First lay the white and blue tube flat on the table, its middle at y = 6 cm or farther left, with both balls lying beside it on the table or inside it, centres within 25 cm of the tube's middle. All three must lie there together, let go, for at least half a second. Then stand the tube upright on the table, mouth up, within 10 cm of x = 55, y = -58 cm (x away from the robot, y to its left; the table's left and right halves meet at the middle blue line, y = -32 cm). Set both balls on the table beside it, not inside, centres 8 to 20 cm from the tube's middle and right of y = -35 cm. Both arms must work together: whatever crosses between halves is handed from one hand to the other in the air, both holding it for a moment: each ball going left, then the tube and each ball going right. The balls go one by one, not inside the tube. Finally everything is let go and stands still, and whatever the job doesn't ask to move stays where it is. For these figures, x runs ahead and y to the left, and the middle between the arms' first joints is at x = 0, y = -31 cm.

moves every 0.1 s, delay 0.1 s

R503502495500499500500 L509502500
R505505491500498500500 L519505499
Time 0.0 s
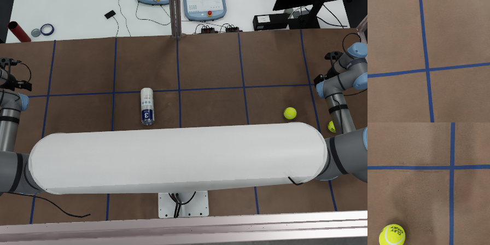C570 R678853426495600493600506506087 L287837415503599514600498496088

R511510480501494500500 L541510498499499500500
R517513470501490500500 L561514498
R524517457502484499500 L580517497499498500500
R530519446503478499500 L593520496498498500500
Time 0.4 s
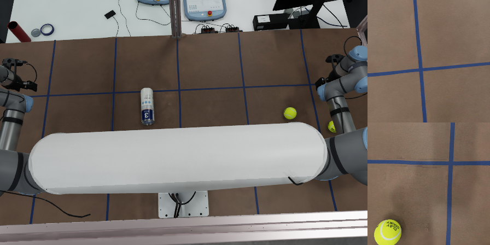C570 R681855420495600493599506512087 L297840415502599513600498497088

R534521438503473499500 L602520496498498501500
R537521434504469499500 L607520495498497501500
R538522432504467499500 L610520495497497501500
R538523432504465498500 L612519495497497500500
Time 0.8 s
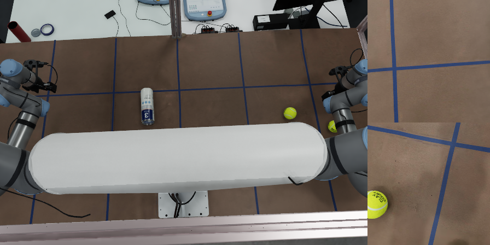C570 R690861406497600495594505534087 L321845416501599511600499499088

R537526435504466498500 L612519495497497500500
R535529438504468498500 L612519495497497500500
R530532446503472499500 L612519495497496500500
R527535452502476499500 L612519494497496500500
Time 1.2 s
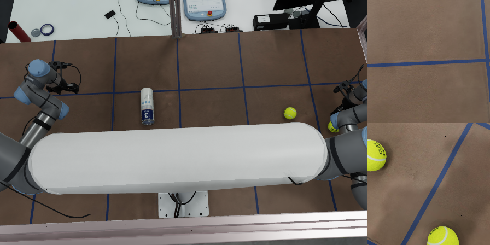C570 R699867391499600498581502559087 L348850416501600508600499502088

R521535462502481499500 L612519494497496500500
R517534470501485499500 L612519494496496501500
R512529479501489500500 L612520494496496501500
R508524485501493500500 L612521494496497501500
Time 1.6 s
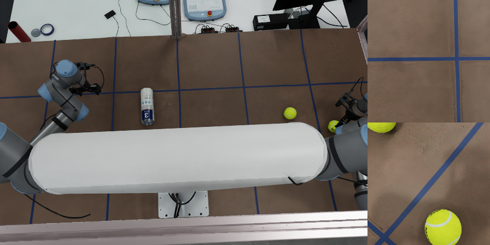C570 R705875382500600500571500571087 L374854416500600506600499506088

R505516491501495500500 L611524494497497500500
R503510495 L610527494497497500500
R502505497 L609530494497497500500
R501503498 L608532495497497500500
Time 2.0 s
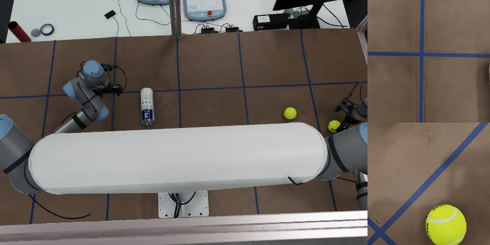C570 R706879381500600500568500573087 L398859416500600503600500508088

R501502499 L601535495497497500500
L595537495498497500500
L581537496
L569537496
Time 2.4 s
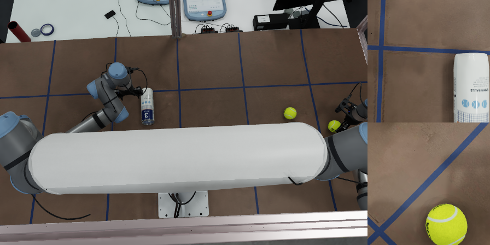C570 R706879380500600500567500574087 L424869416500600501599500511088

L552532497
L539527498
L525519498
L516512499
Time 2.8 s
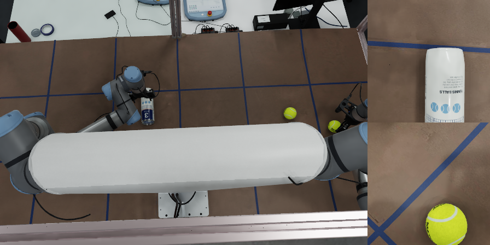C570 R706880380500600500567500574087 L436876415500600500599500512088

L509507499
L505503500
L503501500
L502501500
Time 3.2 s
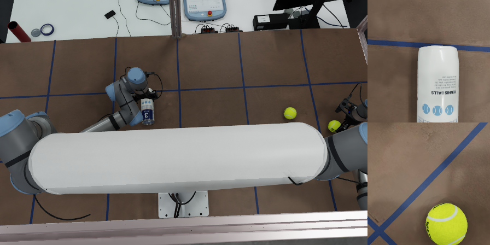C570 R706880380500600500568500574087 L438878415500600500599500512088

hold
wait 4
R502504506 L500507502
R503509512 L500514504
R503520514 L500525508499501500500
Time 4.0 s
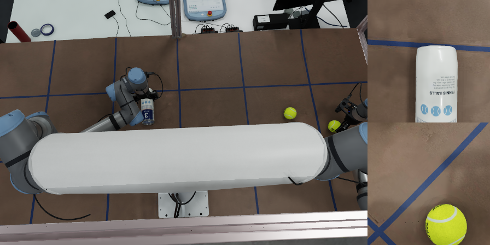C570 R706880381500600501567500574087 L439879416500600500599500512088

R503531515 L500533511
R502537512 L500537511
R501540508 L500538509
R501537505 L500535506
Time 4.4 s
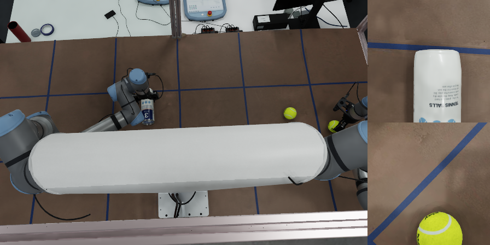C570 R706887385500600501567500574087 L439887418500600500599500511088

R500534502 L500532504
R500528501 L500526503
R501523500 L500521502
R501516499 L500515501
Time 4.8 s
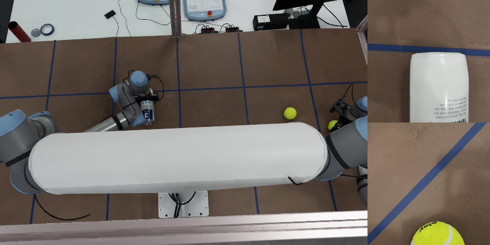C570 R706894386500600501567500574087 L439894419500600500599500511088

R501510499 L500510500
R501505499499501500460 L500504500500500500460
R501502499499501500460 L500501500500500500460
R501500499499501500460 L500499500500500500460
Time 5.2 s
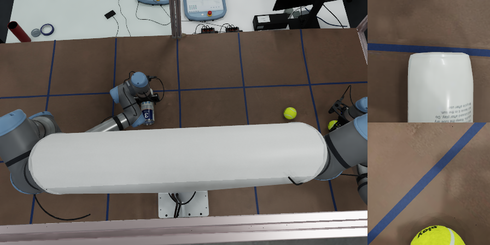C570 R706896386500600500567500574087 L439896419500600500599500511088

hold
R501500499500500500460 L500499500500500500460
R501500500500500500460 L500499500500500500460
R500500500500500500460 L500499500500500500460
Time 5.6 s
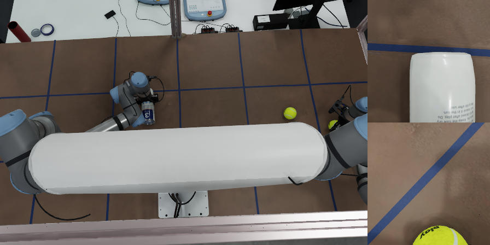C570 R706896385500600500568500573067 L439896419500600500599500511073

R500500500500500500460 L500499500500500500460
R499494500 L499490499
R498487500 L498481499
R490474501 L486464492500497500490
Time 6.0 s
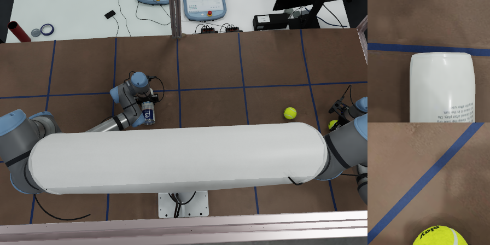C570 R706896386500600500568500573067 L439895419500600500599500511073

R482464501 L473451486500494501490
R466455502 L453447474500487501490
R452450503 L437448465500480500490
R439450505500500503490 L423458456500472500490
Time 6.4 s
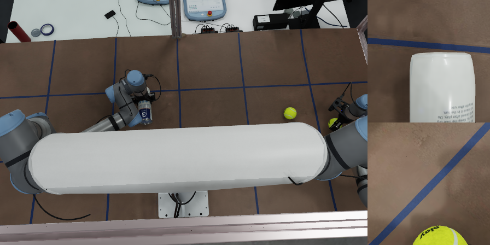C570 R701887386500600500568500573067 L432884414500600500599500517073

R430451505500500505490 L414468451500466500490
R423455506500500508490 L410481448500463500490
R420458506500500510490 L408491447500462500490
R417462506500500511490 L413502449500464500490
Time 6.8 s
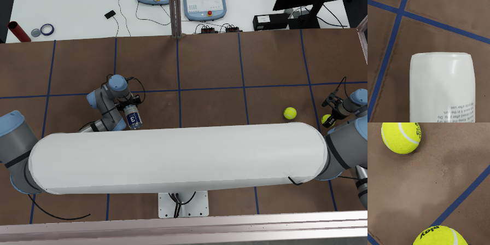C570 R684875387495600500568503574067 L412877402500600499590500544073

R415465506500500512490 L417511451500467500490
R414467506499500513490 L427519457500472500490
R413469506499500514490 L435526461500476500490
R412471507499500515490 L447532468500483500490
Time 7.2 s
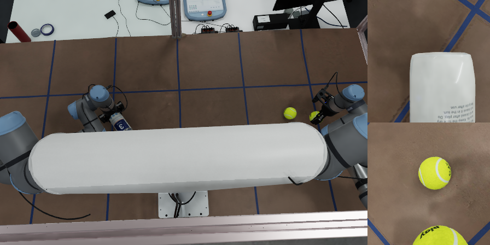C570 R663867388485599499567511573067 L393880390500600499575500566073

R411472508500500515490 L456536473500488500490
R411473508500500516490 L467537480500493500490
R410474508500500516490 L474537485500496501490
R410475507500500517490 L483532491
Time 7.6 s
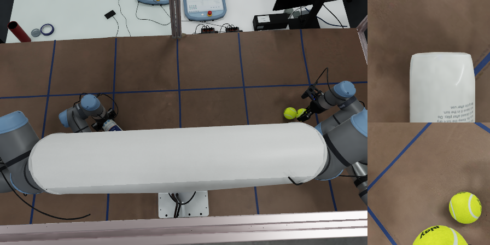C570 R642861390472596499565519573067 L384888383500600500568500573073

R409476507500500518490 L489527494
R409477507500500518490 L493520497
R409478507500500518490 L495513498
R410480506499500518490 L497508499500500500514
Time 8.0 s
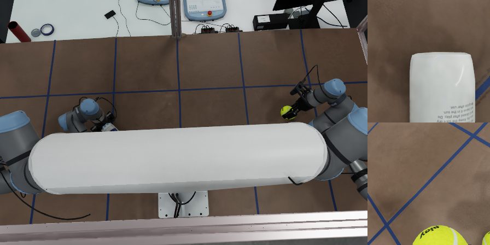C570 R623855391460592499562528573067 L382893382500600500568500573073

R410481506499500518490 L498504499500500500514
R409482506499500519490 L498501499500500500514
R409483506499500519490 L498500499500500500514
R409483507500500519490 L499490500500500500514
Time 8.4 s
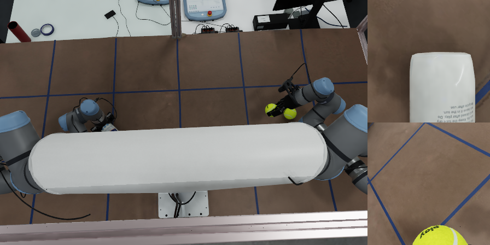C570 R601851392447585498557537573067 L381894382500600500568500573081

R409484507500500518490 L500481500
R409484507500500518490 L508459501
R409485507499500518490 L515441502
R409486507499500517490 L530427503500500495500
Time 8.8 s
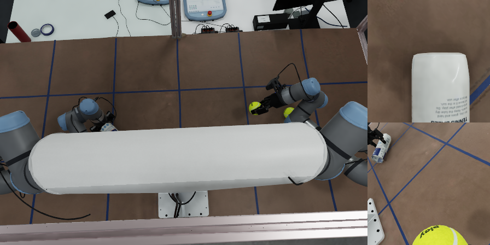C570 R579847393435576498551546573067 L382890382500600500568500573087

R409487507499500517490 L543417504500500489500
R408488506499500516490 L558416506500500481500
R408488506500500516490 L569416507500500474500
R408489506500500515490 L578420508500500468500
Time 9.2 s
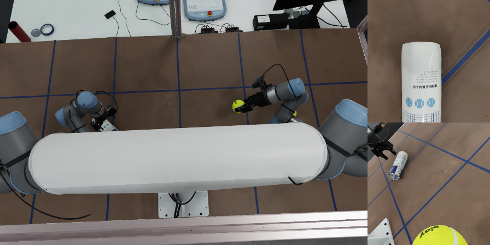C570 R555843394424564497543554572067 L393870384510599500568493573087

R408490506500500514490 L585424508500500463500
R408492507500500513490 L591429508500500459500
R408493507499500512490 L594433508500500457500
R408495506499500511490 L596439508500500456500
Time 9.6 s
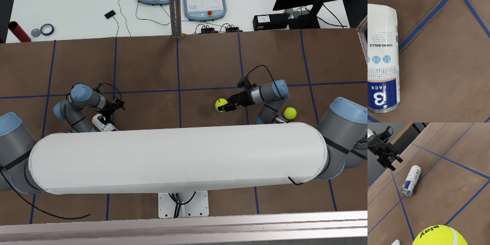C570 R533841395417555497536559572067 L415852387541591502561471573087

R408496506499500510490 L598442508500500456500
R410498505500500508490 L600448508500501458500
R412500505500500506490 L601452507500501459500
R420503504500500503490 L598460506499501464500
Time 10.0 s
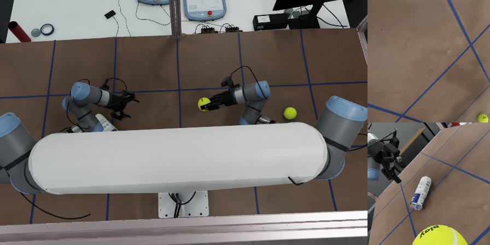C570 R513840396413549497532562572067 L436840390567574503549452573087

R427506504 L595467506499501469500
R438508503 L584477504499500476500
R447509502 L575485504500500483500
R458509501 L559493502500500489500
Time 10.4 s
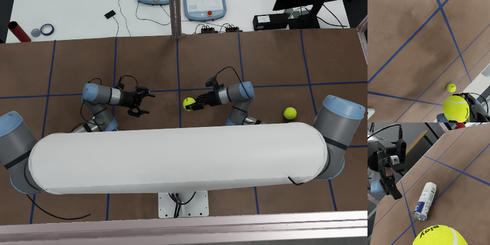C570 R494841396412547497531562572067 L461831392586552503534439572087

R468509500 L546499502500500494500
R478507500 L530501501500500497500
R487505500 L518502501
R493503500 L509501500
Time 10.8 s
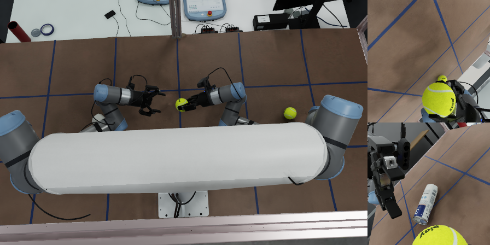C570 R487843396412547497531562572067 L471831393588547504531438572087

R496502500 L504501500
R498502499 L502501500
R499502499
hold
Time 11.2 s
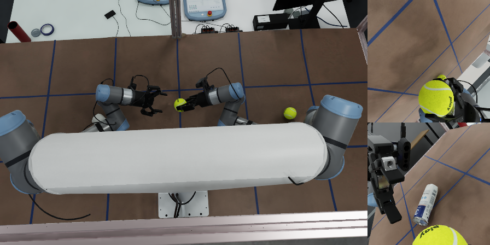C570 R486843396412547497531562572067 L472831393588547504530438572087

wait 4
L507505501
L515510502
L530521503
L544531504
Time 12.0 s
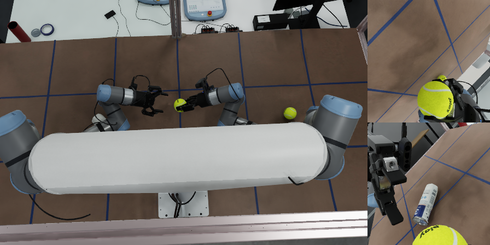C570 R486843396412547497531562572067 L474832393588547504530438572087

L550534504
L553534503
L546527502
L538522501
